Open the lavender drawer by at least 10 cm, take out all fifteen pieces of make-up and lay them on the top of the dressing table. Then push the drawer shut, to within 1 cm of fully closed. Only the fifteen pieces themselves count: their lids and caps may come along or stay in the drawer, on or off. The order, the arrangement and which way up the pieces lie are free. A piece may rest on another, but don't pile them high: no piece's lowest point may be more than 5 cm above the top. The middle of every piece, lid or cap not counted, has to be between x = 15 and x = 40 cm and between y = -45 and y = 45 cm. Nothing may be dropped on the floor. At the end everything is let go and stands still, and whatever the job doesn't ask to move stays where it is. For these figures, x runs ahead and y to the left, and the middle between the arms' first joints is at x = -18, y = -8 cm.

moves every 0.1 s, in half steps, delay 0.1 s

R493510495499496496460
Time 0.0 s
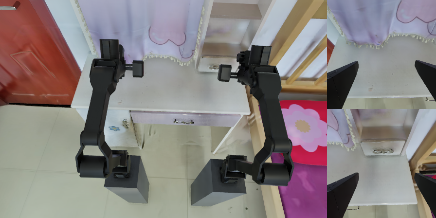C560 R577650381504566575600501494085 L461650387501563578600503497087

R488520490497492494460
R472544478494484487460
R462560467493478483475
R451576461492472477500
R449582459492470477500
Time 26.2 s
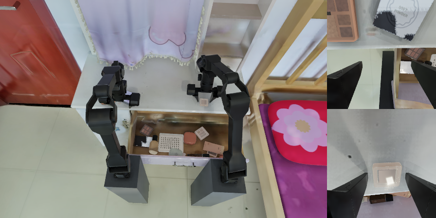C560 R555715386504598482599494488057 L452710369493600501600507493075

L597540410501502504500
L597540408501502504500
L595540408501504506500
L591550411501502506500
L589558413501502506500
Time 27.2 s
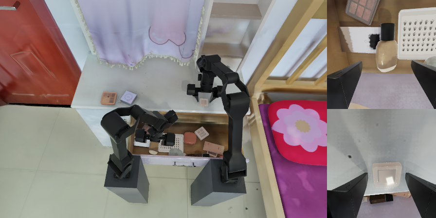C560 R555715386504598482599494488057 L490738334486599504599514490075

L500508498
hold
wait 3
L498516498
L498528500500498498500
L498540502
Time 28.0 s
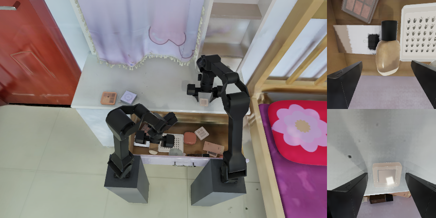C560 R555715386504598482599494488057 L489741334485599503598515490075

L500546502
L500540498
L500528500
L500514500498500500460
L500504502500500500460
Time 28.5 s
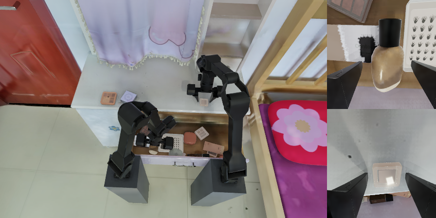C560 R555715386504598482599494488057 L489750334486599503599514491068

L500502500500500500460
L502502500500500500460
L500500500500500500460
L500500500500500500460
hold
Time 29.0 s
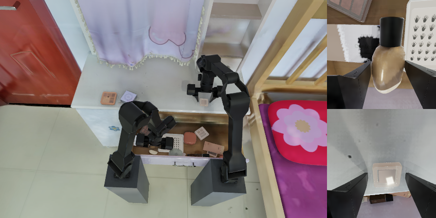C560 R555715386504598482599494488057 L489750334486599503599514491046

hold
R500484500 L500484500
R500468500 L500466500
R500454500502502500500 L500428502499500496490
R499450496504504499500 L499398506501502494490
R490462477512514496528 L490378524503504491490
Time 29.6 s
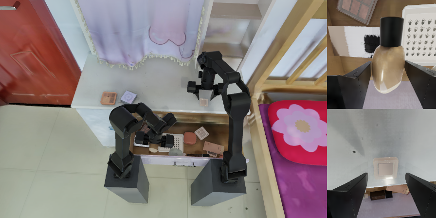C560 R555709386504598483599494488057 L489741335487599503599513491046

R479476459517524495528 L479372536502506489490
R469506432517534493516 L465382562502506486490
R462524415517538493500 L456396578502506486490
R461542405517540493500 L447418598504506485490
R459550409517540495500 L440434607504506485490
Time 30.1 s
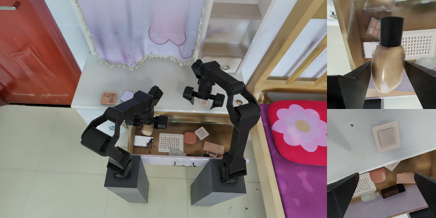C560 R549707371507600495593492463085 L481713348498600505599503487046

R462560417515538496500 L435454616504508485490
R465570422515536496500 L436462618506508487490
R472586436516536497500 L434470620506506487490
R477598447516534497500 L432470620506506487490
R486602466514530498500 L432476620506506485490
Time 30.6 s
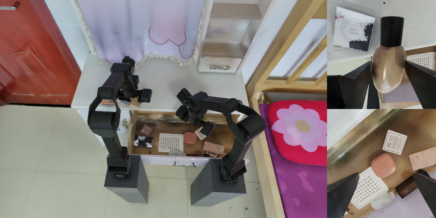C560 R540724351511599506576495435085 L466703378510599508598492482046

R493600481514526498500 L432482620506506485490
R497574492510516500500 L436500618504508485490
R500550498504508501500 L439514611504508485490
R498522500 L458542578500506488490
R500508500 L475562547498504490490
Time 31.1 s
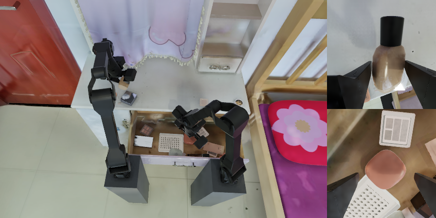C560 R539743348513598512565501424085 L450704406523597510595480476046

L491556520499502494490
L497540509
L500518502500500500520
L500504500500500500520
L500500498500500500519
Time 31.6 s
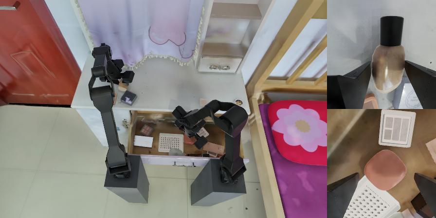C560 R539743348513598512565501424085 L448714410527596509594476474055

hold
hold
hold
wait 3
R500510500500500502500
R498520502499498504500
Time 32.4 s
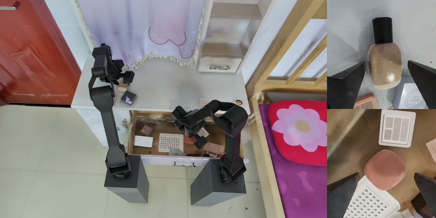C560 R539743348513598512565501424085 L448714410527596509594476474065

R500532502
R500538500
R502532500
R502524498
R500512500500500500460
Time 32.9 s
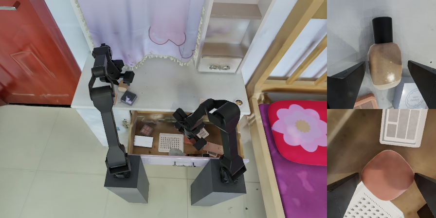C560 R539750348511599512566502424085 L448715410527596509594476475065

R500506498500500500460
R500502500500500500460
R502502498500500500460
R502500498500500500460
R502500498498500500460
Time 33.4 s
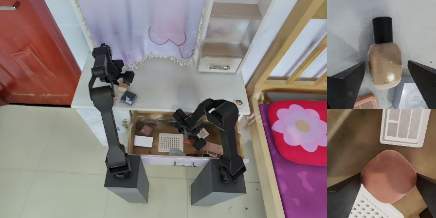C560 R538751348511599512566502424074 L448715410527596509594476475065

R500500500
hold
hold
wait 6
R500484500 L500482500
R500466500 L500464500
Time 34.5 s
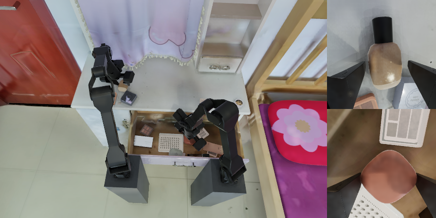C560 R538751348510599512565502424074 L448714410527596509594476474065

R500430500500496500490 L504444497500498500520
R500402500500492500490 L509432491500496502520
R502378510502486502490 L534452458494492503509
R506368515500482500490 L558478432490490504500
R512370539500478500490 L579510411486488504500
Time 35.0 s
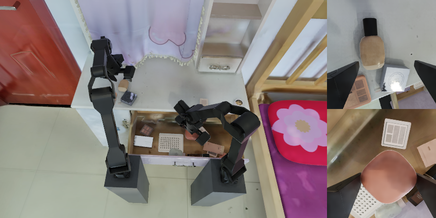C560 R539730349510599512570501429074 L452702405525596507595477478085

R520376551500476500490 L584524402486488504500
R529398578502474500490 L587532395486486504500
R533416596502472500490 L585532397486486504500
R542448611500472500490 L585530397486488504500
R545468620500472500490 L585530397486488504500
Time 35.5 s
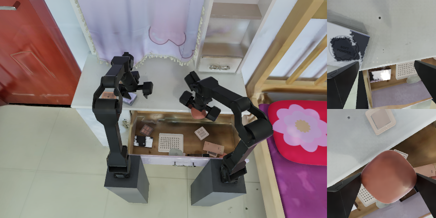C560 R545704367507599514584502446074 L473707380521598499597479491085

R546488626500474500490 L587530397487486506500
R544494625502474500490 L587530399487486506500
R544508623502474500490 L585530397487486506500
R545514620502474500490 L585530397487486506500
R533532590502478500490 L587530397487488506500
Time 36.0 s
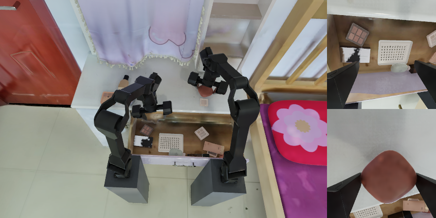C560 R557704398504599515594502466074 L495714354516598490599484504085

R522544559502482500490 L585530399487488506500
R508544527500490500490 L580546406487486506500
R502536510 L575564411487486506500
R498520502500500500514 L551590437489488506500
R500506500500500500512 L533602462491490506500
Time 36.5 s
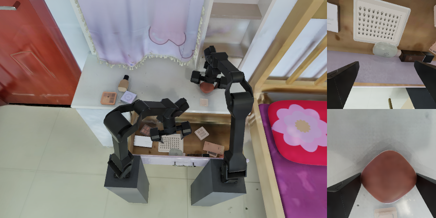C560 R560714408502599515597502476074 L515726331512597481598491517085

R500498500502500500512 L512584484495492505500
L505558493
L500526500
L498510498
hold
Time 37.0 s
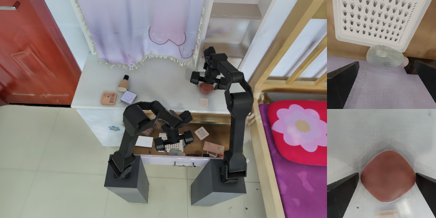C560 R560714408502599515597502476085 L517741327511597478598494521085

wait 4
L502512498496498503500
L506522497493498505500
L506536499494498503500
L504544501
L500540500
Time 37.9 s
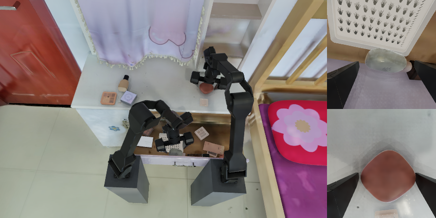C560 R560714408502599516597502476085 L518746327509596475598497522085

L500528500
L500514500500500502460
L498504498500500502460
L500500500500500500460
L500500502500500498460
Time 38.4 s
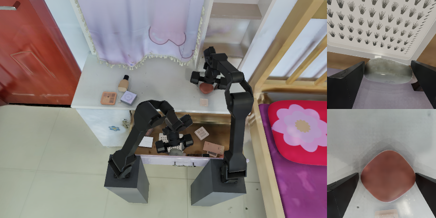C560 R560714408502599516597502476085 L518751327508597475598497522067

L500500500500500500460
L500500498500500500460
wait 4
R500484500 L500484500
R500466502 L500468502
R499450496500498502500 L498436512500496500490
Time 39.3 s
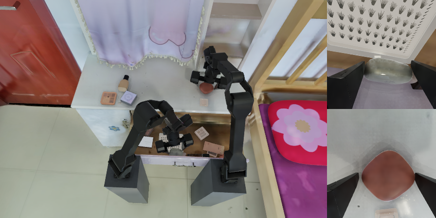C560 R560712408502599516597502476085 L518750327509597475597497522067

R499446492502494502500 L495412521500494498490
R494454462505482503500 L491400556499490496490
R494466434509472503500 L485406581499488494490
R491488406509466505500 L480414604501486494490
R489502390511464504500 L479424609501486494490
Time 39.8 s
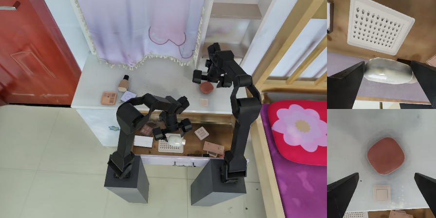C560 R560701399498598520599505489085 L515729340513596475595495530067

R490514386513464504500 L478432615501486494490
R490522386513464504500 L476438617501486494490
R491540392514466502500 L474444619499486494490
R490552398516466501500 L475446621497486494490
R491578416516466501500 L478460615495486495490
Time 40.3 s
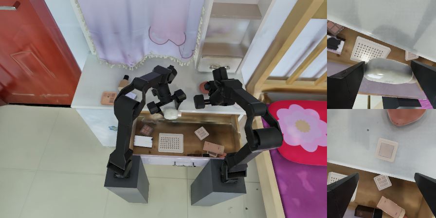C560 R557706372487595529598507520085 L510713369521595478590490541067

R491590433516466501500 L478470607493488497490
R494608448514468500500 L485500573490492500490
R496614462514472500500 L492522542488494500490
R497614480514478500500 L498536512492498499490
R498608488512482500500 L499532506
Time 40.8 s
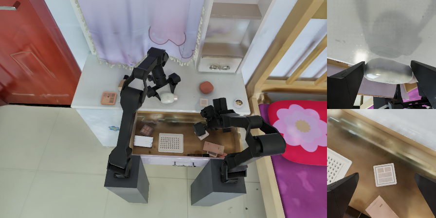C560 R555730357478590537589503546085 L506712388524593472587492549066

R499576496508488499500 L500518500500500500520
R500550498504492499500 L500508500498500500520
R498524498 L500502500498500500519
R498510498
R500500498
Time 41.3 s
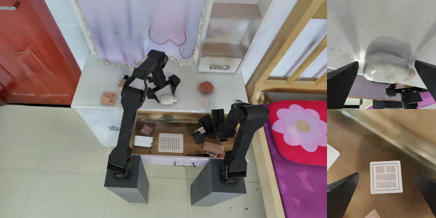C560 R555744357475588541585500553085 L506715389525593472587492549086

hold
hold
hold
hold
R498516500
R500534500502500500500
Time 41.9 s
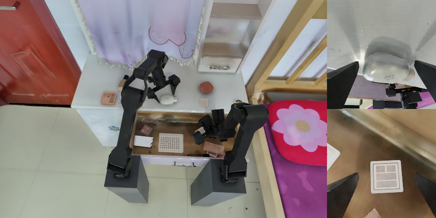C560 R555745356475588540585501553085 L506715389525593472587492549086

R498536500
R500530502
R500518500500500500460
R500506500500500500460
R500500500500500500460
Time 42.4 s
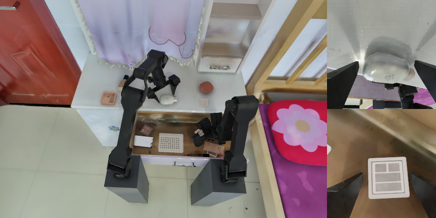C560 R555752357474588541585500553064 L506715389525593472587492549086

R498500502500498500460
R500500502500500500460
R500500500500500500460
hold
hold
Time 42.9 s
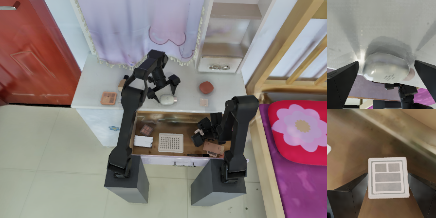C560 R555752357474588541585500553055 L506715389525593472587492549086

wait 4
R500486500
R500470500
R500436498
R500412500500504500490
R500388502500508500490
R503376504498510500490
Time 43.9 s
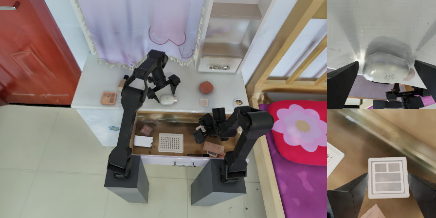C560 R555738357475588541585500552055 L506715389525593472587492549086

R514370514500512500490 L500482498
R524372525500512500490 L500464500
R541388544500514500490 L502448498506496501500
R556402558500516500490 L505440495510494500500
R571428578502518500490 L530454475509486503489
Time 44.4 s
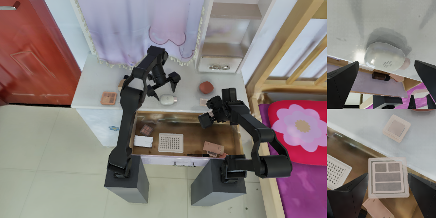C560 R562708363480588543591500542055 L507708388525593474586491550086

R581450586502518500490 L552472455505480505489
R585480592500516500490 L578498433497478509500
R586492596502514500490 L591516423492476511500
R588504595502516500490 L598528416488476514500
R588506593502516500490 L598528416488476514500
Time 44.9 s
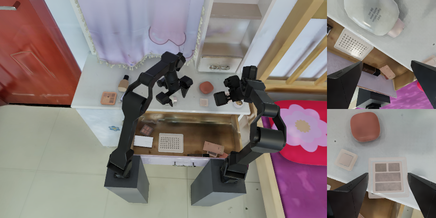C560 R582700385487588546596500528055 L523705374522595478577497564075

R585518592502516500490 L598528416488478514500
R583526590504516499490 L596530418488476514500
R559540564502512502490 L598530416488476516500
R537548541502508502490 L598528418490476516500
R513544518 L598528418490478514500
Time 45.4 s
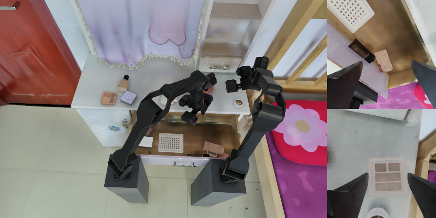C560 R601708405493587548599499516055 L548712353514595473562513577075

R503536506 L598528418490478514500
R500516502500500500520 L591546423490476516500
R500506500500500500520 L584562428493476517500
R500498500500500500519 L557588450492478515500
L538602470494480513500
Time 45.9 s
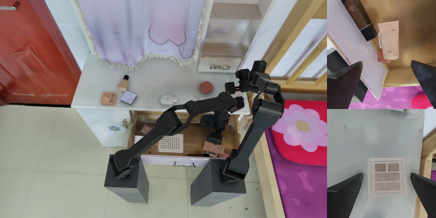C560 R602714406493587548599500514074 L570724334507594468543527586075

R500496502 L517586489497488509500
L506558497499494504500
L500524502
L498510502
hold
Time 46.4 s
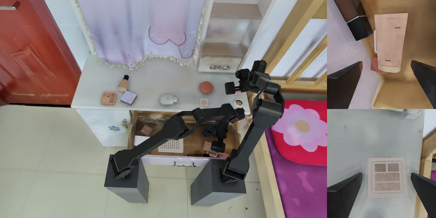C560 R602714406493587548599500514074 L573739332505594467534530589075

hold
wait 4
L497512496
L497526494498500502500
L499540496
L500546500
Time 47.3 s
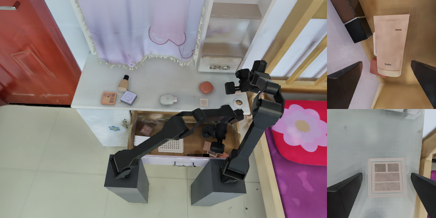C560 R602714406493587548599500514074 L572743331504594466534531589075

L500538500
L502528500
L500514500500500500460
L500506500500500500460
L502500498500500500460
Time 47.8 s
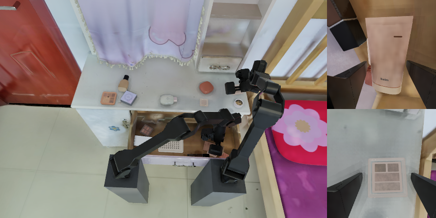C560 R602714406493587548599500514074 L572750331503594465534531589052

L502500500500500500460
L500500502500500500460
L500502502500500500460
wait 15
L498484498
L498468498
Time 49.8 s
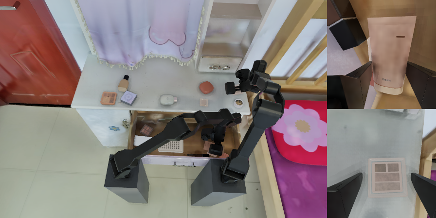C560 R602714406493587548599500514074 L572750331504594465534531589043

L498434500503506495490
L496406503507512491490
L485386508510520488490
L472382515513526490490
R500484500 L449392524515532492490
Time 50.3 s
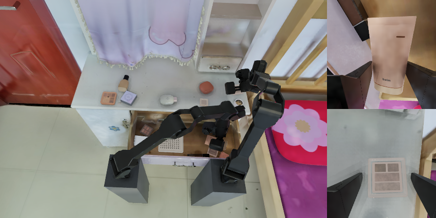C560 R602714406493587548599500514074 L570730332506595469544525586043

R498468498 L435404535515536492490
R497450496498502500500 L416430544513536494490
R494444491496504501500 L408442547514538496490
R481460456490508502500 L397464551512536498490
R468478426484512503500 L393476555510536500490
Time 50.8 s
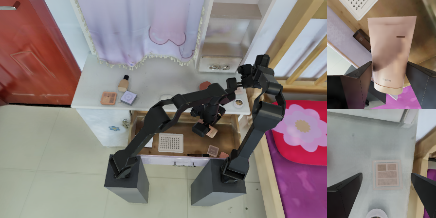C560 R601704404494588546599500513074 L552710342503598478569514571043

R453500398479516505500 L391486556509536503490
R452512386479518505500 L392488558509536503490
R449522381478518503500 L389488556509536503490
R447526381478516501500 L390488558509536503490
R449528381480516501500 L389488556507536505490
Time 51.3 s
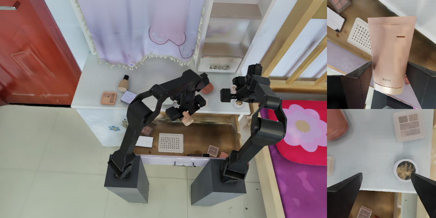C560 R589705379496595531600504499074 L525707356497599485588510547043

R449530383480516501500 L392488558507534505490
R451536384480518501500 L391488556507536505490
R450538387480518501500 L391488556507536505490
R452552392480518499500 L390486558505536505490
R455566396478518500500 L390486558505536505490
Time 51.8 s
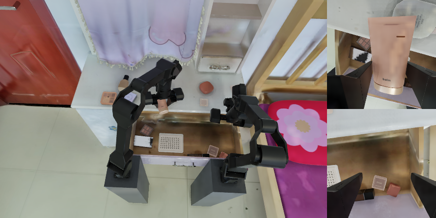C560 R576713350499599514599504484074 L497704371490599492597512519043

R462584413479516497500 L392486558505534505490
R468598426481518497500 L392486558505536507490
R480606453485516496500 L392486558503534508490
R487608470488512498500 L392486558503536508490
R494582487492506499500 L392484560503536508490
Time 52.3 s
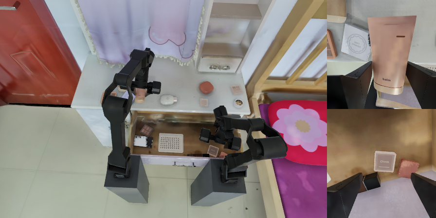C560 R568736332502600498595498470074 L470701385484599499598516490043

R499556496496504499500 L390486558502536510490
R500526500 L392486560502534510490
R500508498 L392486560502534510490
L394492557500536510490
L391498556500536512490
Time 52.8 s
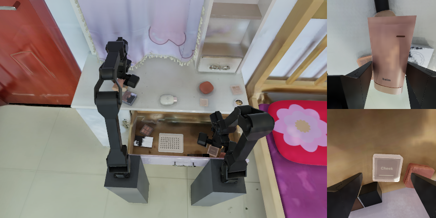C560 R568746331502600495595496468074 L442699400477597506589523461043

L397518553498538512490
L405530552500538512490
L437552536500532510490
L463566522499526508490
L487558510499512504490
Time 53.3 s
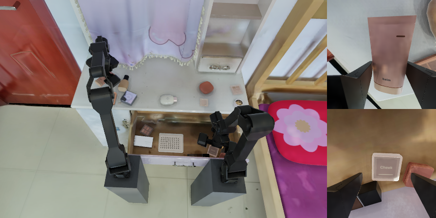C560 R568746331503600495595496468074 L421707411472595513571530437043

L496540503
L500516502502500500520
L500506500502500500520
L500498500500500500519
hold
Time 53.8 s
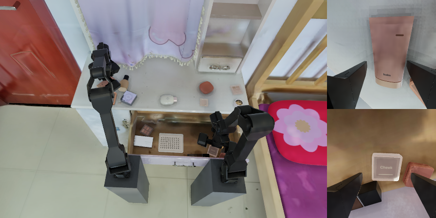C560 R568746331503600495595496468074 L420715412471595514569530434062

L500496502
hold
hold
R501516504
R500532510504502499500
R499534508
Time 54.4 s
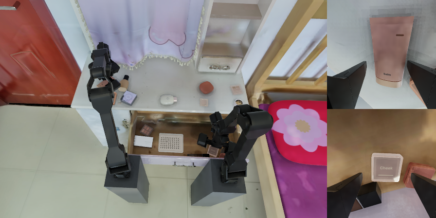C560 R568748331503600495595496468074 L420714412471595514569530434062

R499530504
R500518500500500500460
R501506496498500500460
R500500500500500500460
R500502500500500500460
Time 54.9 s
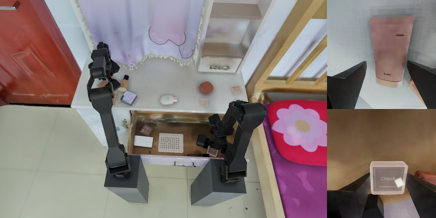C560 R568753332503600497594496467047 L420714412471595514569530434062

R500500500500500500460
R498500500500498500460
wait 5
R500484502 L498484500
R500470500 L500468500
R500436502 L502452498500502500500
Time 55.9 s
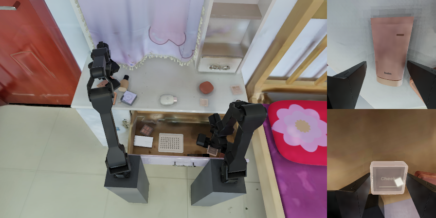C560 R568751332503600497594497467047 L420713412471595513569530434062

R502412502498498500490 L503444495500504500500
R503390522500494500490 L523456468494514499506
R507380533500492500490 L542472447489520498507
R510384563502492500490 L560496422487526496500
R515396581500492500490 L568508408487528494500
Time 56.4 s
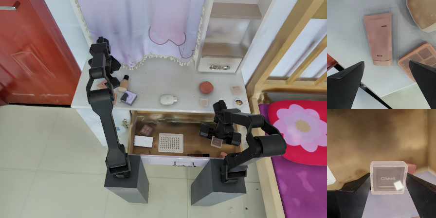C560 R569727337503600496596496471047 L425703404473596512562526426069

R518418602502490500490 L572518404487530494500
R522436610500490498490 L574522405487528496500
R523452620500490498490 L572526404489526496500
R522460624500490500490 L572526406489528496500
R521476620500490500490 L570528404489528494500
